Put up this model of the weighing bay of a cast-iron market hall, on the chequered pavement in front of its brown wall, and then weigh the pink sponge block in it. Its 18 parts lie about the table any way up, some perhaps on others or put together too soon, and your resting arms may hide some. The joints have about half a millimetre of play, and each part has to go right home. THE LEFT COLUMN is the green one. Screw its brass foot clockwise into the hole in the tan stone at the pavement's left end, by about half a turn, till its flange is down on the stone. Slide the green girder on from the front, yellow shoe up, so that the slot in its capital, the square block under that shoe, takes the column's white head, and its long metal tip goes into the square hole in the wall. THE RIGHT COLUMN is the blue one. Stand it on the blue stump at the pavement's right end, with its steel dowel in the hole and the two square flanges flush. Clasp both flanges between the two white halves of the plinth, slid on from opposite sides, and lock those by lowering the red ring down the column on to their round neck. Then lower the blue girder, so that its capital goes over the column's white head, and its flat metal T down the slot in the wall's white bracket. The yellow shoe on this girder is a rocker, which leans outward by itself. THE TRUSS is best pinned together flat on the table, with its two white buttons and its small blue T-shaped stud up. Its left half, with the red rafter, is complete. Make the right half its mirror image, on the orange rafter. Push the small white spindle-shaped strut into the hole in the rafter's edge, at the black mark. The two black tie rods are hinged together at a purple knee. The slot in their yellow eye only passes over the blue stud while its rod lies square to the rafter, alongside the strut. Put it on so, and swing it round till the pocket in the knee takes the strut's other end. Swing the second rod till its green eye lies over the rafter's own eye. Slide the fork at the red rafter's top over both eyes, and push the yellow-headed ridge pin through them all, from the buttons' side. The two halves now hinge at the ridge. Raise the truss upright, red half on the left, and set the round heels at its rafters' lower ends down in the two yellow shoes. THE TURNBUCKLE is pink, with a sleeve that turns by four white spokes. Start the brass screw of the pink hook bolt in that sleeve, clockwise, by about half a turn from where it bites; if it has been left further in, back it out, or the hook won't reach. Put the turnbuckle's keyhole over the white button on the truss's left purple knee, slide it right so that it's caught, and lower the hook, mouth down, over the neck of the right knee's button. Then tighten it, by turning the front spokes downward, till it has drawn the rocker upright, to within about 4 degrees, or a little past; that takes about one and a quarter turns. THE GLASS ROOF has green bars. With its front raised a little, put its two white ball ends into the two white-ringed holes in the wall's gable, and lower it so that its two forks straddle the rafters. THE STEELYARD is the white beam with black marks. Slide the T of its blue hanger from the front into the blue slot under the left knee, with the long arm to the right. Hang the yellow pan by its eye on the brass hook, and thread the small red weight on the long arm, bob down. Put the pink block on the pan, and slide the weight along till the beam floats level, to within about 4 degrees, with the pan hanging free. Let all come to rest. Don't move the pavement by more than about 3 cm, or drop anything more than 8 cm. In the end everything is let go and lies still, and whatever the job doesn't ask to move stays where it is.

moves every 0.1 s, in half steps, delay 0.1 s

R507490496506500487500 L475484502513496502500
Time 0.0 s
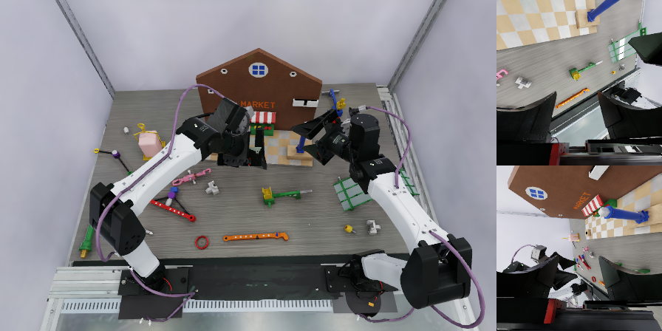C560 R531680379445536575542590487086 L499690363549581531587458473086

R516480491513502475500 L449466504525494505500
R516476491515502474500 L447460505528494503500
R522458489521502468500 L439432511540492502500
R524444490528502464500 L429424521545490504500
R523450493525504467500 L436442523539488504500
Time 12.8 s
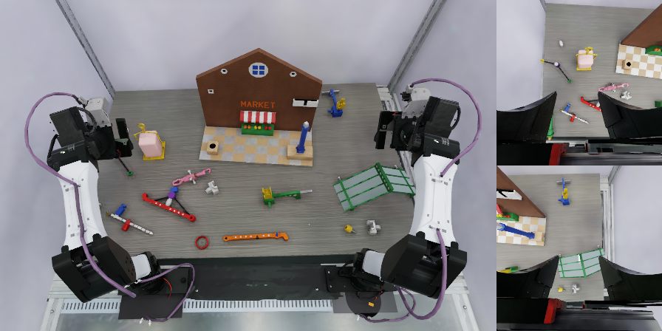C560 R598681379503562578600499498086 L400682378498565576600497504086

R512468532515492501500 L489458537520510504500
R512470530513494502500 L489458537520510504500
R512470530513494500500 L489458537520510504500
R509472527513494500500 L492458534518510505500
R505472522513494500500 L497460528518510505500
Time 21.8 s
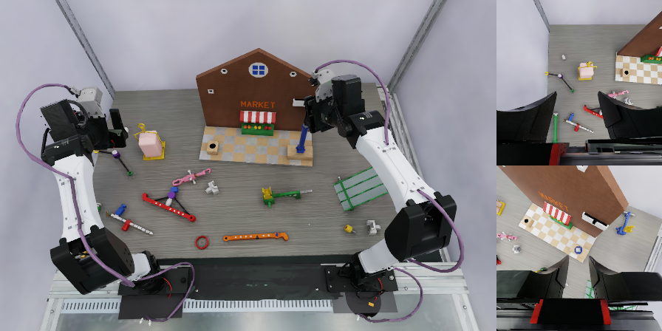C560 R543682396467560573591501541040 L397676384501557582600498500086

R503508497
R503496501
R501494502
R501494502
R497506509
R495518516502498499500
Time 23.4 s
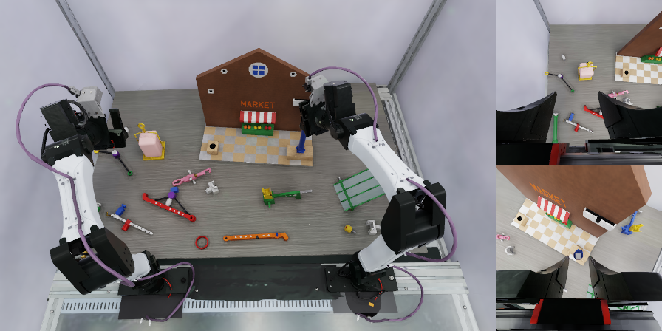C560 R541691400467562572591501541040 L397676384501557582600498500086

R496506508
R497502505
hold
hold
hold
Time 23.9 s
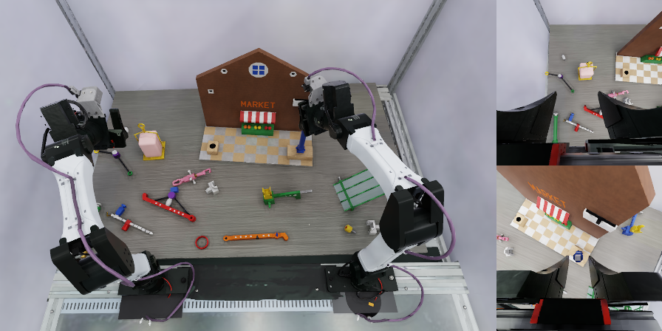C560 R541692401467561572591501541040 L397676384501557582600498500086

R498500501502498499494
R500500500500498500494
R500500500500498500488
R500500500500498500488
R500500500500498500488
R499500498500498500488
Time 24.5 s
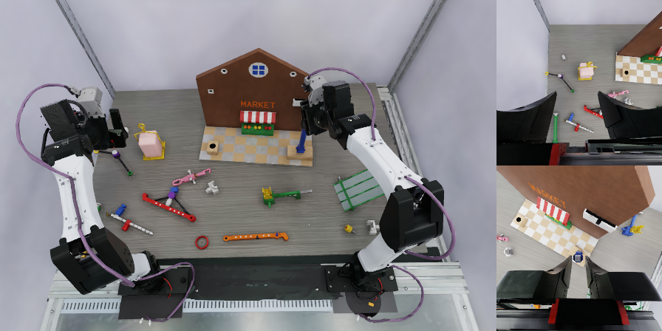C560 R541692401467561572591501541025 L397676384501557582600498500086

R499500498500498500488
R500500500500498500489
R500500500500498500492
R500500500500498500493
R499500498500498500495
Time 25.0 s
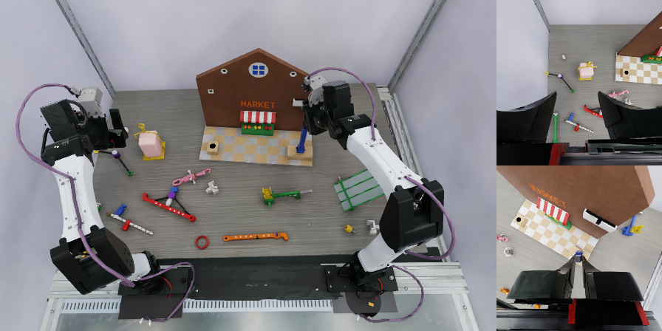C560 R541692401467561572591501541011 L397676384501557582600498500086

R500500500500502500495
R500500500500506500504
R500500500500512500500
R503500501500518500500
R503500501500524500500
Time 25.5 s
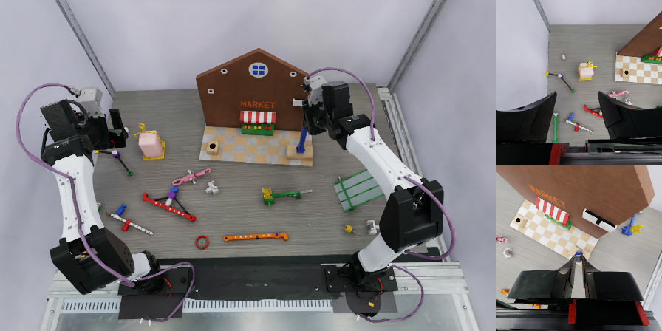C560 R540692401469561573592500539011 L397676384501557582600498500086

R504500501499528503500
R506500500499532503500
R506500500499532503500
R508500499499534503500
R508500499499534503500
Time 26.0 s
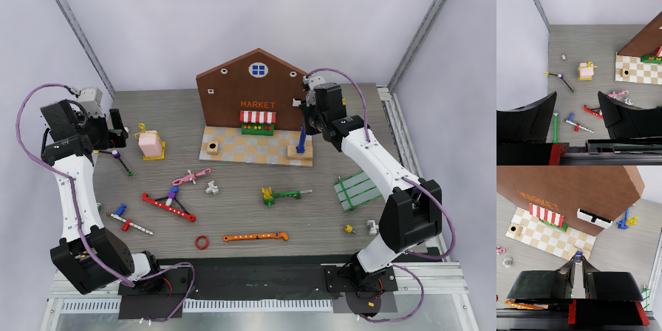C560 R540692401480561577597500525011 L397676384501557582600498500086

R508500499499534503500
R509500501499534503500
R509500501499534503500
R507500502499534503500
R508500499496532501500
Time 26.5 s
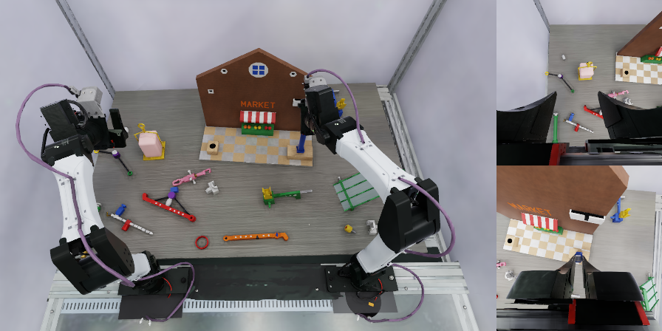C560 R541692401493560580600500508011 L397676384501557582600498500086

R508500499496530501500
R508500498496526501500
R508500498496522501500
R506500498496516501500
R506500498496512501500
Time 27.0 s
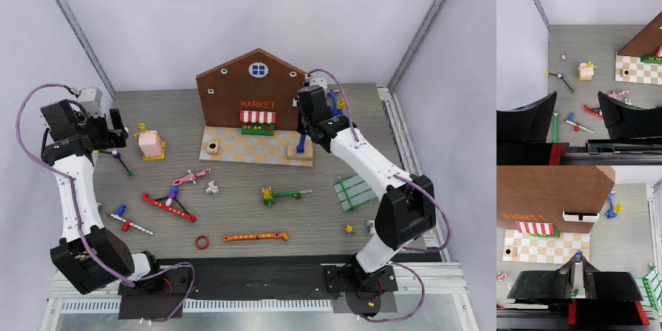C560 R541692401504560580600500495011 L397676384501557582600498500086

R505500496496508501500
R503500497498506501500
R503500497
R503500497
R503500497
R503500497
R503502497
R503502497
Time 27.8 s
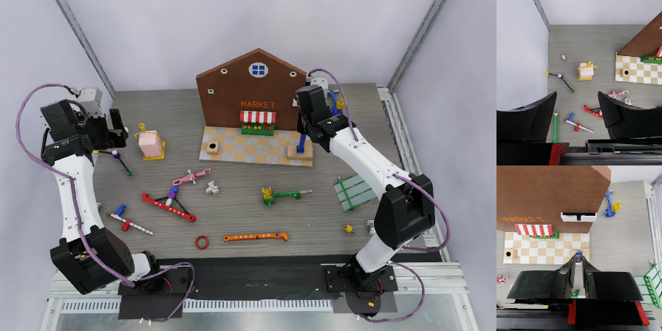C560 R541692401506560580600501492011 L397676384501557582600498500086

hold
hold
R499500498497500499516
R500500500500500500516
R500500500500500500514
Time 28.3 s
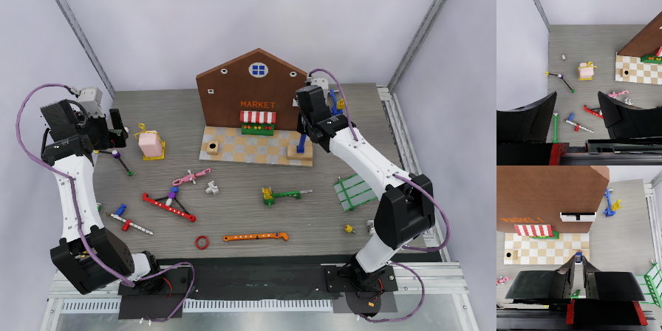C560 R541692401507560580600501491019 L397676384501557582600498500086

R500496500
R500496500
R500496500
R500496500
R500496500
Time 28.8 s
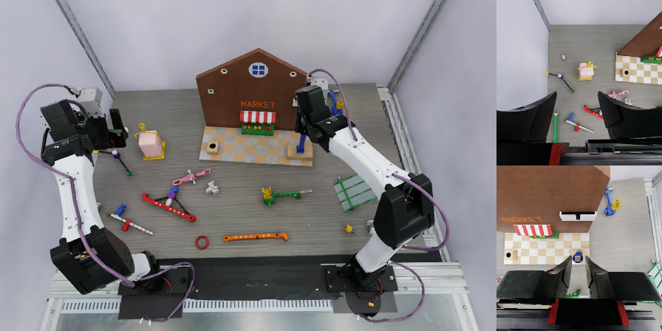C560 R541693401507560579600502490026 L397676384501557582600498500086

R500496500
R501496502
R501496502
R503496501
R503496501
R501496502
R501496502
R501496502
R503496501
R501474496
R501452491
R500430487
R501416485
R503438484
R507466483
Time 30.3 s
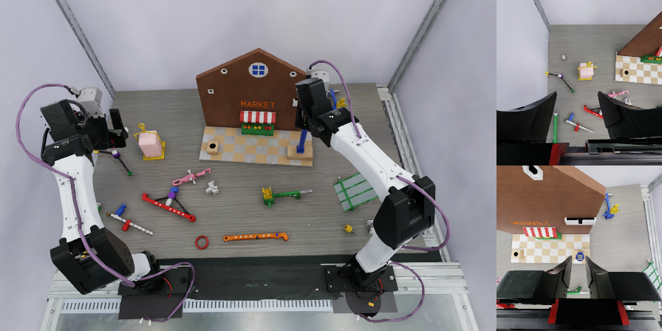C560 R540684401506560580600502491026 L397676384501557582600498500086

R510486484
R511488488
R508484493
R506482494
R506480494
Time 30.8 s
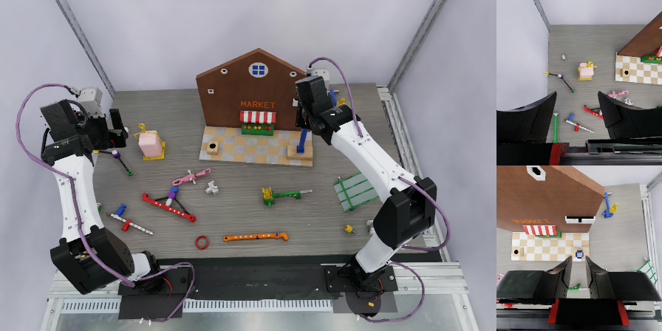C560 R540684399506561579600501492026 L397676384501557582600498500086

R507480496
R507480496
R507480496
R507480496
R507480496
R507480496
R507480496
R507480496
R505480496
R504484499
R502490499
R501494502
R520474479490510503500
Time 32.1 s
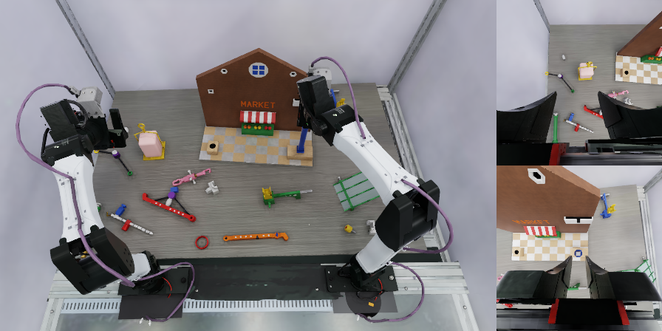C560 R541682399507560579600501491026 L397676384501557582600498500086

R540452456481522506500
R558464437474532510500
R568498424468538510500
R563540434466530505500
R563558434464532505500
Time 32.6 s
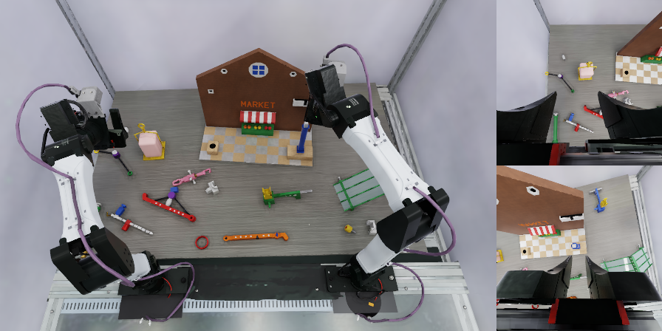C560 R546673391512566574598506479026 L397676384501557582600498500086

R561556434465534509500
R550546446473528509500
R554550439470530512500
R552554433469532514500
R539552443473524513500
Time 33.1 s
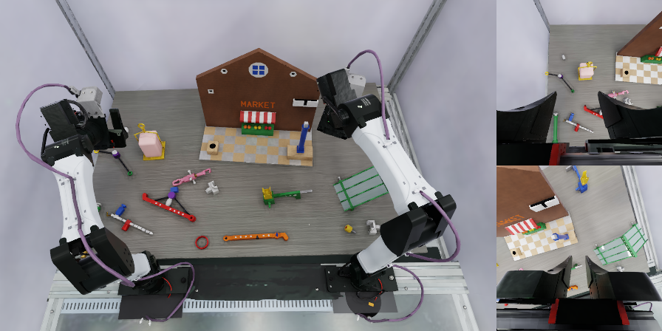C560 R556678382521576561592506461026 L397676384501557582600498500086

R541554438469528516500
R539556433469530521500
R548560426466536524500
R553562418464538526500
R549560417465540528500
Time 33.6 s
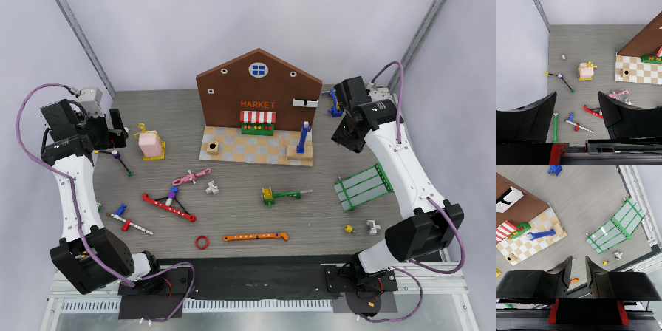C560 R566684372526585546581507442026 L397676384501557582600498500086

R545560416467540529500
R541558418468540531500
R537558419469538533500
R536556421469538535500
R534554422471538534500
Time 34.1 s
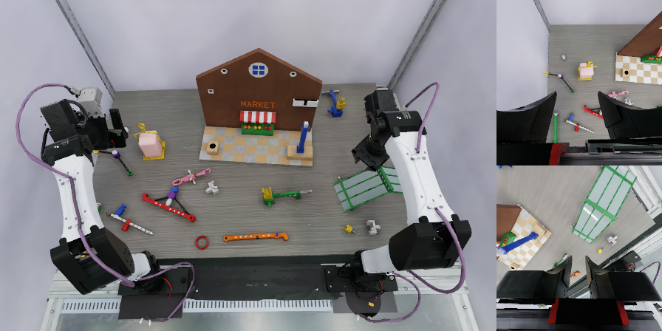C560 R577691359523593528562508422026 L397676384501557582600498500086

R530554423472538536500
R528550424474538536500
R526550424474540538500
R524548425477540539500
R523548428477538541500
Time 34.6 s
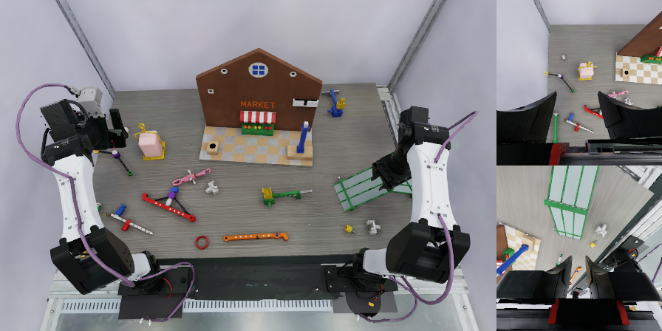C560 R588697348514598512536507407026 L397676384501557582600498500086

R521548428479536540500
R518556431482534542500
R514568432484532541500
R501556451488522535500
R499566465493516532500
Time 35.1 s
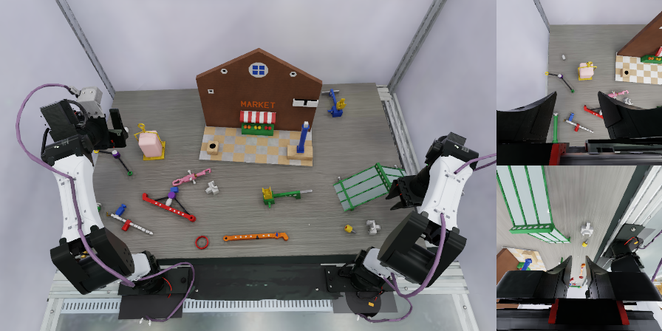C560 R597706335500600501506501400026 L397676384501557582600498500086

R499570477496512527500
R502580474494514527500
R498576482495510525500
R493564492500506519500
R486556496501502516500
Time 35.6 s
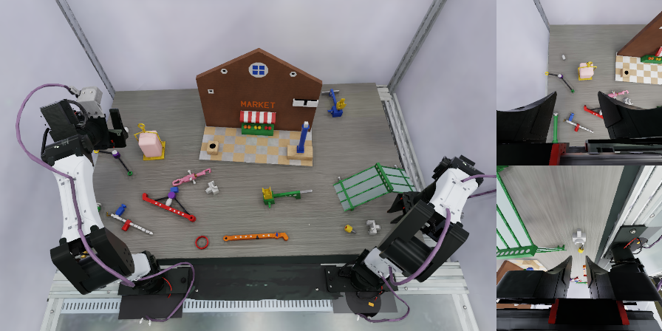C560 R599716330491600498496498400026 L397676384501557582600498500086

R484544497501500516500
R484540497500500515500
R484536495499500515500
R479536494499500515500
R479536492497500518500
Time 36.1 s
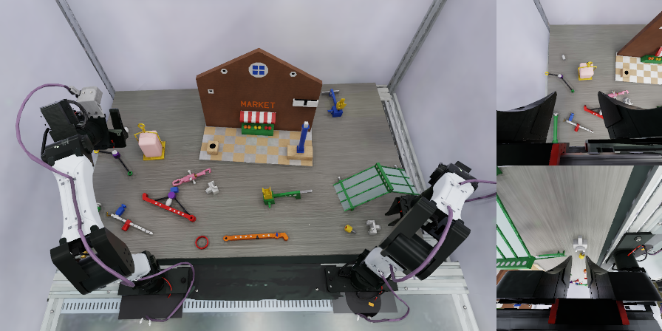C560 R600722331491600500495500400026 L397676384501557582600498500086

R477536493497500518500
R476536491497500518500
R476530491497500516500
R476524491497500516500
R477518493497500516500
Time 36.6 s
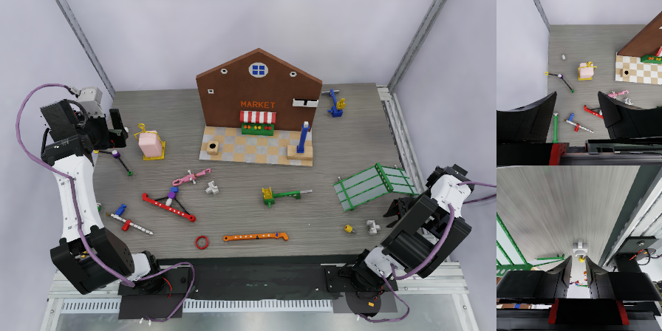C560 R600725331491600500495500400026 L397676384501557582600498500086

R476518491497500518500
R475516489497500518500
R474516490495500518500
R473516488495500518500
R473516488495500518500
R473516488495500518500
R473516488495500518500
R473516488495500518500
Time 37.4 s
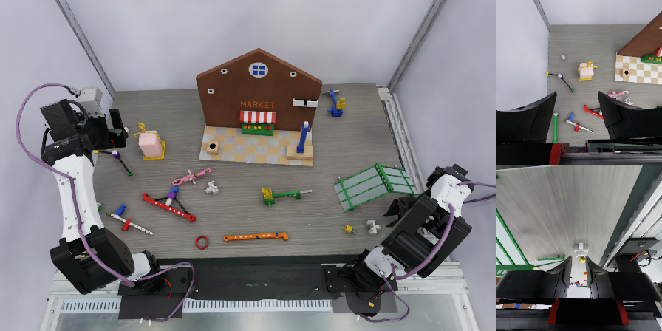C560 R600726331491600500495500400026 L397676384501557582600498500086

R477514488497500516500
R485506492499500511500
R492500496
R496498499
R496500499
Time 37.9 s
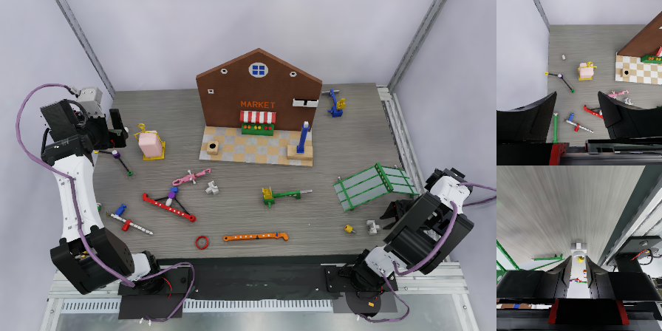C560 R598728330485599499495498400026 L397676384501557582600498500086

hold
hold
R497500497
R497500497
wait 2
R495514497
R495528497503500501500
R496528499
R501528504
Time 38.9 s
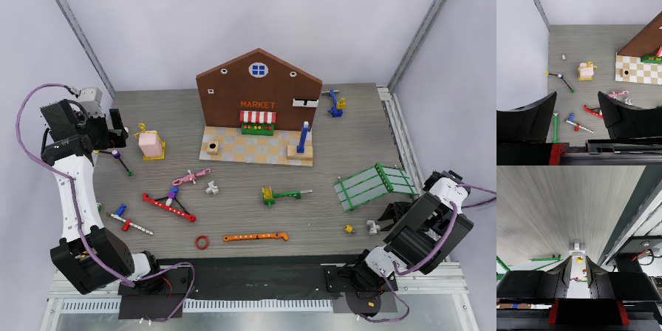C560 R596730329483599498495497400026 L397676384501557582600498500086

R505524509
R504522507
R504520505
R504518507
R504516507
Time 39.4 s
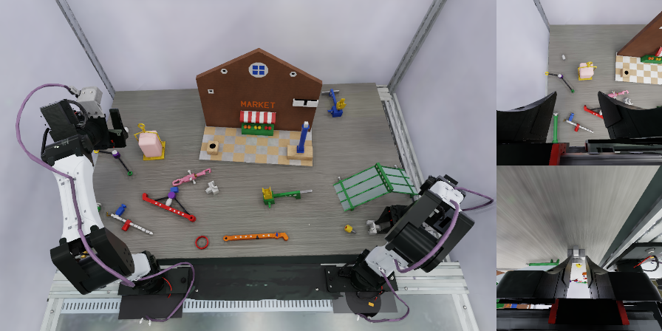C560 R596734329483599499495498400026 L397676384501557582600498500086

R502518506
R502524506
R504526505
R504526505
R504524505
R502524506
R504524505
R502524506
R502524506
R504524505
R504524505
R502524506
R504524505
R504524505
R504524505
R502524506
R504524505
R504524505
R504524505
R502524506
R504524505
R504524505
R504524505
R502524506
R502524506
R504524505
R504524505
R504524505
R502524506
R504524505
R504524505
R504524505
R504524505
R504524505
R504524505
R502524506
R504526507502500499500
R505526509
R504526507
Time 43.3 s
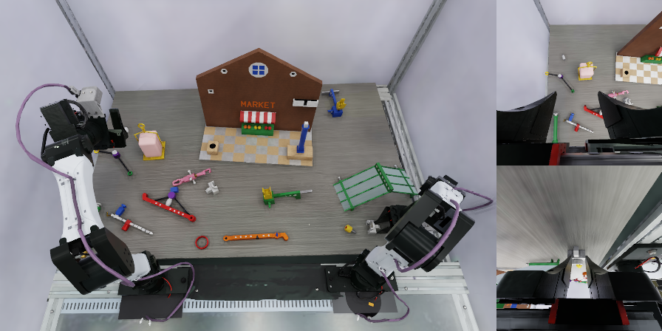C560 R595734329482598500496499400026 L397676384501557582600498500086

R505526509
R504526507
R504526507
R504526507
R504526507
R504526507
R505526509
R504526507
R504526507
R504526507
R504526507
R504526507
R504526507
R504526507
R504526507
R504526507
R504526507
R504526507
R504526507
R504526507
R504526507
R504526507
R504526507
R504526507
R504526507
R504526507
R504526507
R504526507
R504526507
R504526507
R504526507
R504526507
R504526507
R504526507
R504526507
R504526507
R504526507
R504526507
R504526507
R504526507
R504526507
R504526507
R504526507
R504526507
R504526507
R504526507
R504526507
R504526507
R504526507
R504526507
R504526507
R504526507
R504526507
R504526507
R504526507
R504526507
R504526507
R504526507
R504526507
R504526507
R504526507
R504526507
R504526507
R504526507
R504526507
R504526507
R504526507
R504526507
R504526507
R504526507
R504526507
R504526507
R504526507
R504526507
R504526507
R504526507
R504526507
R504526507
R504526507
R504526507
R504526507
R504526507
R504516507
R506504506
R506494504
R506484504
R506474504
R508464504
R508456506
R510450505501500497500
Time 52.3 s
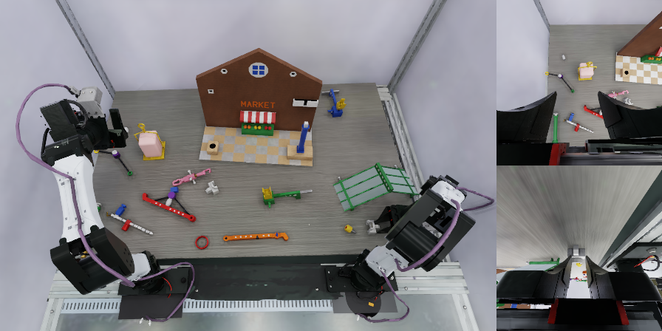C560 R595733329481598500496499400027 L397676384501557582600498500086

R507448502
R506450498
R503460497
R501470497
R502478499
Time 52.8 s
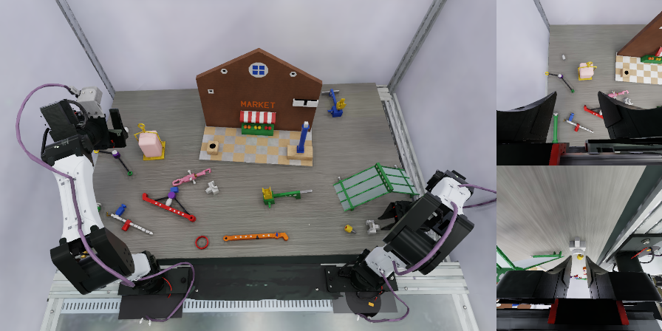C560 R596727329481598500495499400027 L397676384501557582600498500086

R505482503
R508482504
R508484504
R508484506
R508484506
R508484506
R508484506
R508484506
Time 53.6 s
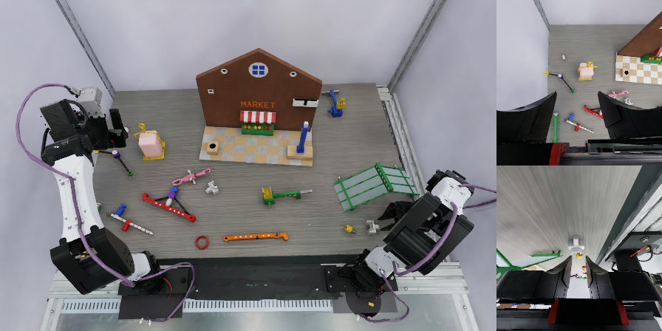C560 R596726329480598499496498400027 L397676384501557582600498500086

R508484504
R505490503
R502496499
hold
hold
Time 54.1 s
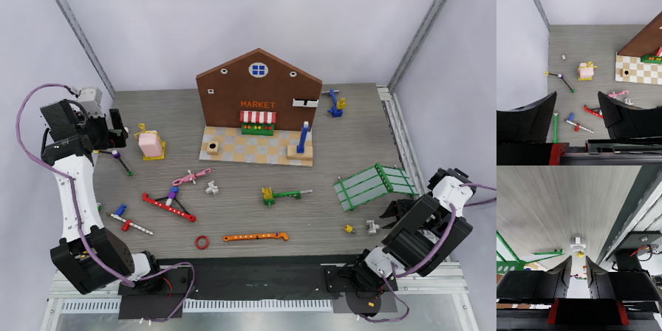C560 R596724330482598501496500400027 L397676384501557582600498500086

R506506498
R513512500499502496500
R515516500
R517520501500500494500
R519524500500500494500
R519528500499500492500
R518530498498500492500
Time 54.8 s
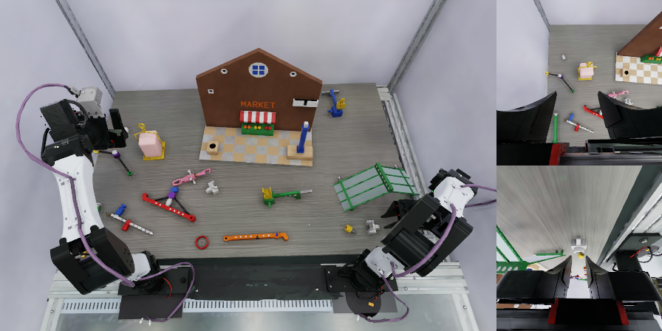C560 R598725330484599503495502400027 L397676384501557582600498500086

R511528494496500495500
R506524492
R503522491
R501520491
R501520491
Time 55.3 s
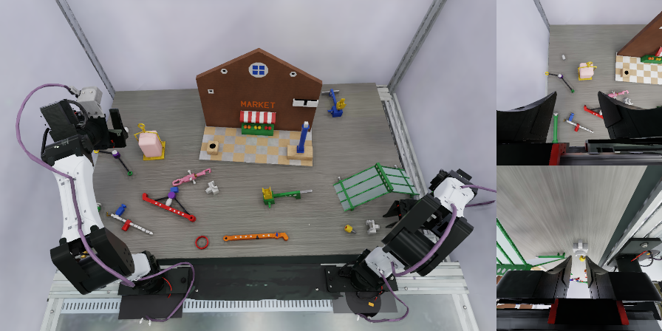C560 R600726331486599504494503400027 L397676384501557582600498500086

R501520491
R501520491
R501520491
R501520491494498500500
R499518492
R501510496
R501506497
R501506497
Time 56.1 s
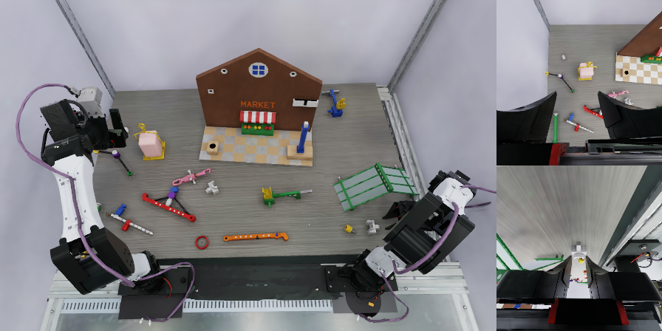C560 R600728330486599502495501400027 L397676384501557582600498500086

R499506498
R499504496
R499504496
R499504496
R499504496
R499504496
R499504496
R499504498
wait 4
R494516500
R488526502501500502500
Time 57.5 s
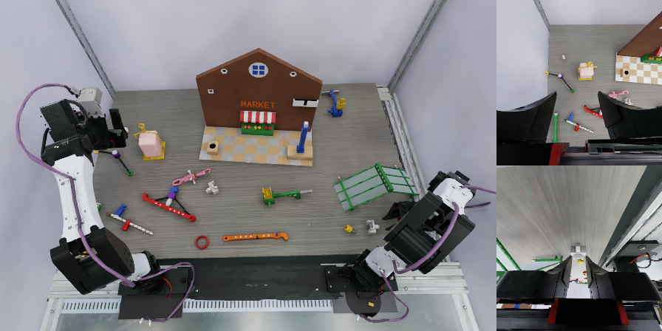C560 R600729330486599501495501400027 L397676384501557582600498500086

R488526502
R490524507
R493520511504498501500
R493518511
R491516511
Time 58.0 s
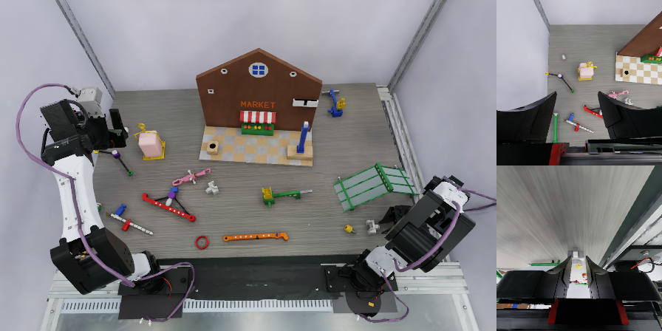C560 R598733328485599500495499400027 L397676384501557582600498500086

R489514512
R489510512
R487512513
R489512512
R489510512
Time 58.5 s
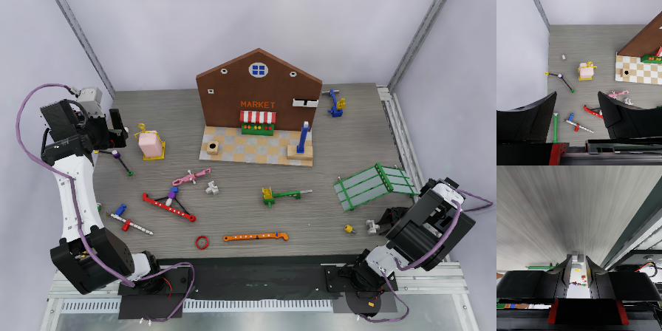C560 R597736328485599500497500400027 L397676384501557582600498500086

R491506511
R494502513
R494500513
R491498511
R490498509
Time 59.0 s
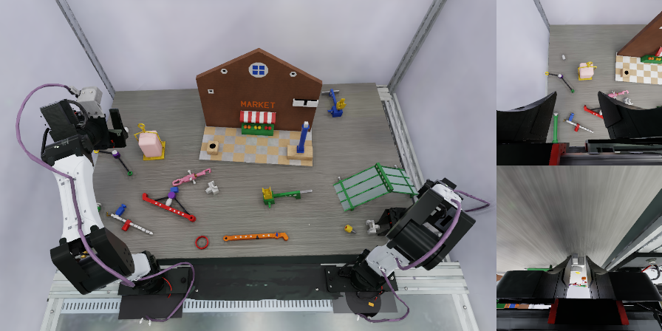C560 R597738329486599500497500400027 L397676384501557582600498500086

R490498509
R492498509
R492498509
R492498509
R492498509
R492498509
R492498509
R494498506
R496498506
R497498503
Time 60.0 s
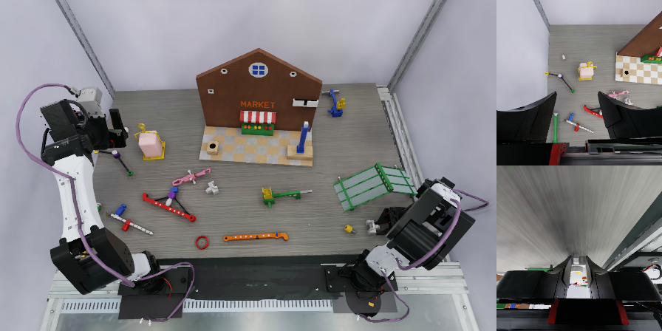C560 R597738329486599500496500400027 L397676384501557582600498500086

R497498503
R497498503
R497498503
R497498503
hold
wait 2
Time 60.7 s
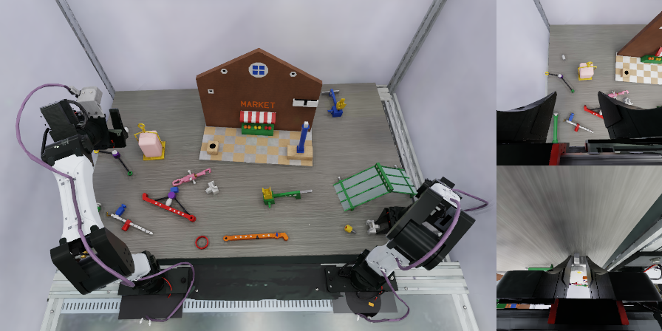C560 R596738329485599501496500400027 L397676384501557582600498500086

hold
hold
R500500500500500500473
R500500500500500500473
R500500500500500500483
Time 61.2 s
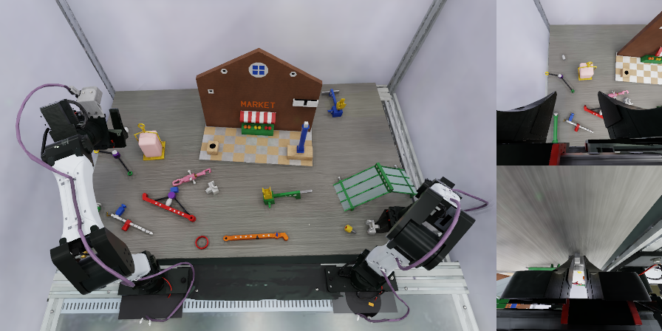C560 R596738330485599501496501400013 L397676384501557582600498500086

R500500500499500498491
R502500499499500498491
R502500499500500500491
hold
hold
